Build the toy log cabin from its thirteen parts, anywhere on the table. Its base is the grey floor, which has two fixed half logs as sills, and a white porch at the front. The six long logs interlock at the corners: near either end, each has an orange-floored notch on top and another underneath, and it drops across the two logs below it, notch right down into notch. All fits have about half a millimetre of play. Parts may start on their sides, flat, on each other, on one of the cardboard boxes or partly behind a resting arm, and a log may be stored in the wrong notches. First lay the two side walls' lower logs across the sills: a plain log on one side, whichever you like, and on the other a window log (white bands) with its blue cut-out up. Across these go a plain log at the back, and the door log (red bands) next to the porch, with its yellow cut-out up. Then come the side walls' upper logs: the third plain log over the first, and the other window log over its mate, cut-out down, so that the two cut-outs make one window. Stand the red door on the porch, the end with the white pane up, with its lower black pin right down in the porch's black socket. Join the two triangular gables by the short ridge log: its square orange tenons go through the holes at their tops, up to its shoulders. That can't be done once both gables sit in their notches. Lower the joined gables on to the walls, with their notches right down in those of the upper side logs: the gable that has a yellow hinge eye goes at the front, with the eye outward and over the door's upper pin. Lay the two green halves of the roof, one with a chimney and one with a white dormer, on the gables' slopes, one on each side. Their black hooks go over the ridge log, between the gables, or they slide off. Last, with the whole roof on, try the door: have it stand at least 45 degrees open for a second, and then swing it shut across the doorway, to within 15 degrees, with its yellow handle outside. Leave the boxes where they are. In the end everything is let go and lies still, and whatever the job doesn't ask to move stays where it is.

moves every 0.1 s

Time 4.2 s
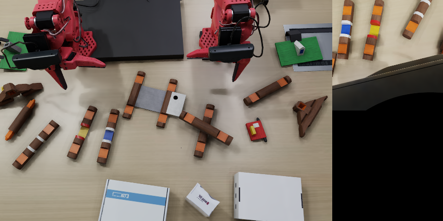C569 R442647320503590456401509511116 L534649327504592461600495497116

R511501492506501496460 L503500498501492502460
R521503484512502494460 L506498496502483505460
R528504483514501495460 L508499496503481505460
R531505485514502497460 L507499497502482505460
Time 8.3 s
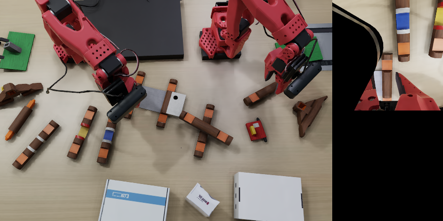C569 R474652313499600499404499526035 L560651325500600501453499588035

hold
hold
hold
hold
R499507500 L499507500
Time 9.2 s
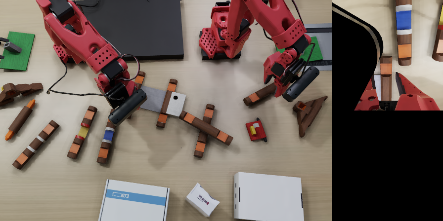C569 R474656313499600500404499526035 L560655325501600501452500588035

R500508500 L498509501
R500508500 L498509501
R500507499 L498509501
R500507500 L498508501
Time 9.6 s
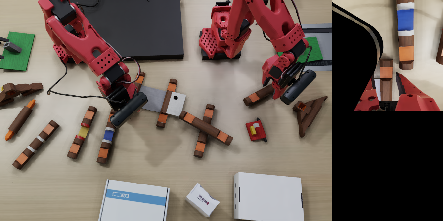C569 R474659313499600500404499526035 L560658325500600501452500588035

R500506500 L498507501
R500503500 L498504501
L498502501
L499502501
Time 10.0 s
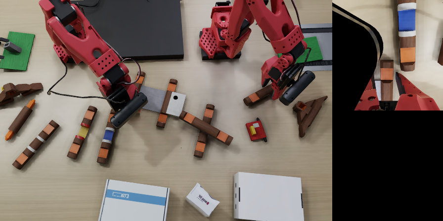C569 R474660313499600499404500526034 L560659325500600501452500588035

L499502501
L498502501
L498501501
hold
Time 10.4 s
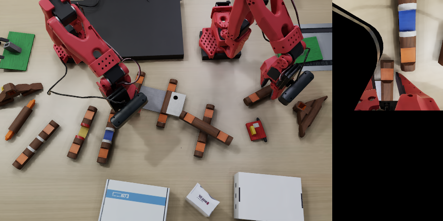C569 R474660312500600499404500526034 L560660325500600501452499588035

hold
hold
R502500499500500500476 L501499497499501500475
R504499498500500500476 L503499495499501499475
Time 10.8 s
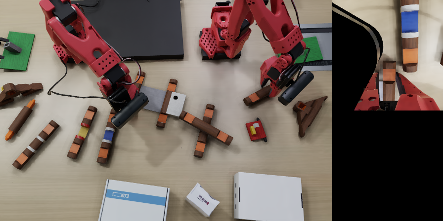C569 R475660312501600498404501526023 L560660325500600501452499588024

R502499500501500501483 L503499496500500500483
R501499500501500501491 L500500499500500500491
R501499500500500500491 L500500499500501500491
R500500500500500500491 L501500499500501500491
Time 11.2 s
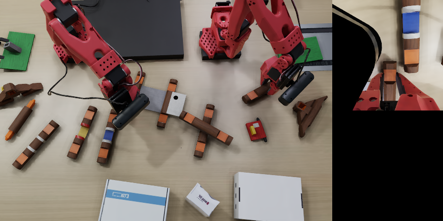C569 R475660312500600498404500527020 L560660325499600502452498588020

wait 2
R499498509499505499490 L501489498499500499490
R498497517498509498490 L502478497
R496498520500511499490 L501474498498494498490
R495498517500515500490 L500478500498487498490
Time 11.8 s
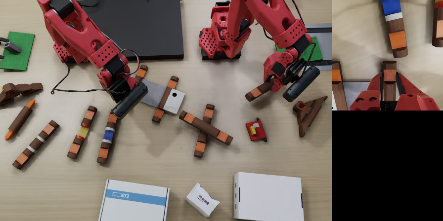C569 R473660318500600499409500542020 L560653325500600502446498584020

R494499514500516499490 L498485503500484500490
R493499512500516499490 L497490505500483500490
R493499511500516499490 L498491504499483499490
R494499510500515499490 L500490501498483498490
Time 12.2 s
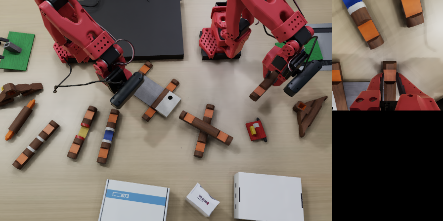C569 R471660323500600499423500563020 L559650326500600501427499569020

R497499505500509499490 L500492500499490499490
R497499505500507500490 L500495500
R497499505500510499490 L501497499
R496499505500510499490 L501497499
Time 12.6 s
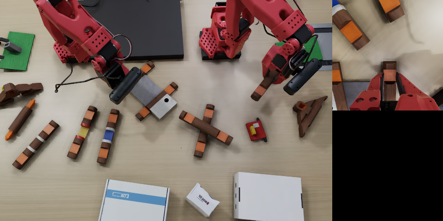C569 R469660325499600500432500573019 L559649327499600502424498565020

R496499505500511499490 L501497499
R496499505499512499490 L501497499
R495499505500511499490 L500497500
R497500503500505500490
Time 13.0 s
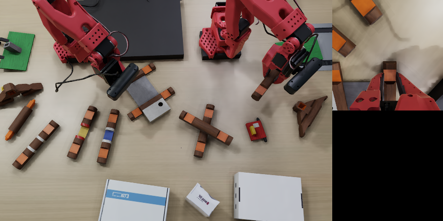C569 R467660327499600500445500583019 L559648326500600501424499564020

hold
hold
hold
R499499502500500500514
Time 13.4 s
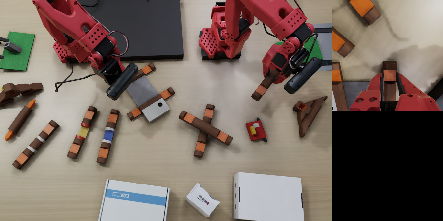C569 R467660327499600500445500583020 L559648326500600501423499564020

R497499504500500501511
R498499503500500501508
hold
hold
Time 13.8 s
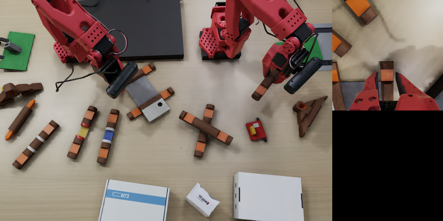C569 R467660328499600500445499583029 L559648326500600501423499564020

hold
R502488499 L492500492500508500490
R502477498499499498500 L485499484501516501490
R504475491499494498500 L481498482501519501490
R504477485499490499500 L480498483501519501490
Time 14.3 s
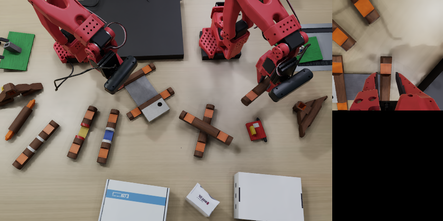C569 R467653328497600502439497579029 L553647320501600500439501580020

R505486479499486498500 L477499485501519500490
R505496475498483497500 L476499486501519500490
R503499475499482499500 L475499489502520501490
R501499476500482500500 L475499490501519500490
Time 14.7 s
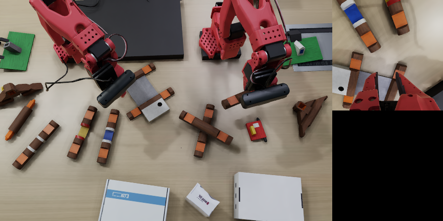C569 R468651319498600501421497561029 L543646314501600500464501593020

R498499475500482499500 L473500492501520500490
R497499474499482499500 L472501493502520500490
R496499474499482499500 L472501496502519500490
R494499473499482499500 L472501497501519500490
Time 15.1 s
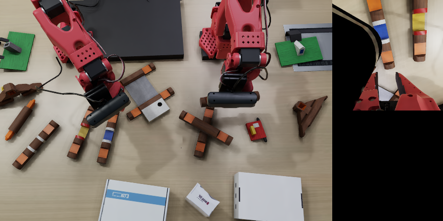C569 R467651309498600500407498536029 L531645311501600499492501600020

R492499474499482499500 L471501500501520500490
R490498474499482499500 L471502502502520500490
R494498484499490500500 L471503503501519500490
R498498494 L470503504500519500490
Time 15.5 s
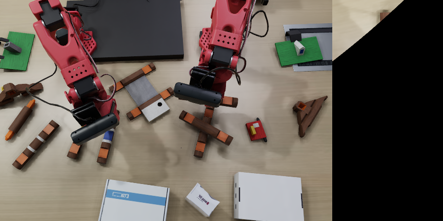C569 R464651302499600500402499518029 L519645312501600500521500598020

R499499498 L470504507500520500490
R499499498 L471504509500519500490
L472505512500519500490
L471505512500520500490
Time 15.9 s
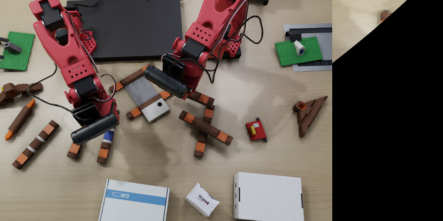C569 R464651301499600500402499518029 L507646317501600500548499588020

L472508515500520500490
L473508517500520500490
L476509521501519499490
L479509520500517499490
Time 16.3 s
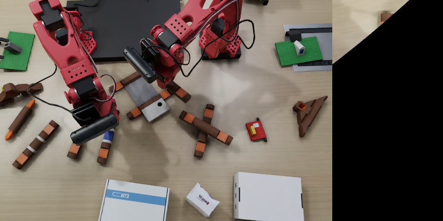C569 R464650301499600499402499517029 L497649325502600500570499571020

L486506512500512500490
L491508510500509500490
L492510512500509499490
L494510513501508498490
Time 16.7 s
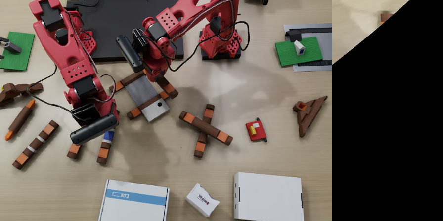C569 R464650301499600499402499517029 L491650329500600498579501561020

L496509509501506498490
L498508508501505498490
L500509505501503498490
L502511502
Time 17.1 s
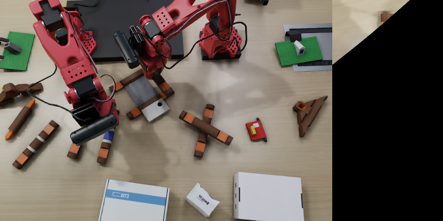C569 R464650301499600499402499518029 L490652331500600499583501556020

L503512501
L503512502
L503511502
L503507502
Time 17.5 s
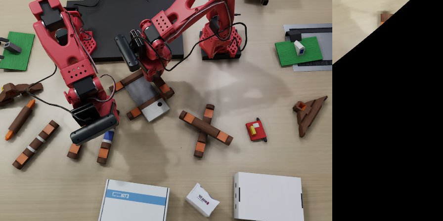C569 R464650301499600499402499518029 L490655331500600499583501556020

L503505502
L502504502
L503504501
L502504501
L502504501
